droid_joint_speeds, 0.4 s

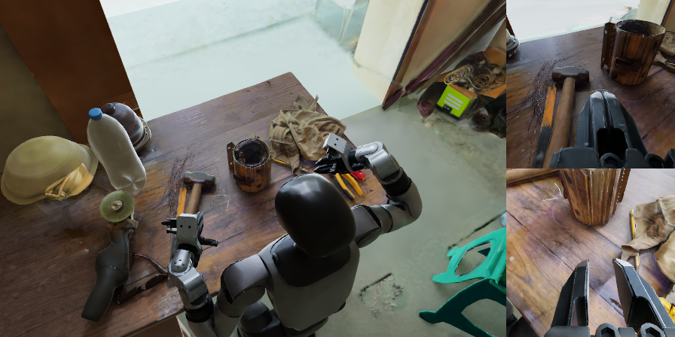R joints -11 -63 -39 -40 45 86 55, 233 -193 159, 53 53 -67, 68 -73 -4, 21. L joints 1 27 47 -58 -36 70 -47, 233 163 152, 80 -54 -26, -56 -83 1, 0. Camera -216 217 973, 52 -24 -82, -42 -91 0

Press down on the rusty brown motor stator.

[-0.62, -0.27, 0.56, 0.27, 0.54, 0.19, -0.52, 0.76, -0.18, 0.12, -0.25, 0.04, -0.30, 0.08, 0.43, 1.00]
